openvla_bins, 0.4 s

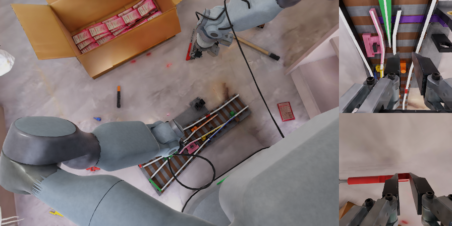R 102 -258 1127, -23 19 95, -24 94 -25, 15. L 36 105 992, 19 11 98, -59 -78 20, 16. Camera 1089, 0 -25 -97

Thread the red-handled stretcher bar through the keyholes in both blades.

132 128 91 104 146 180 0 128 128 128 128 128 128 42
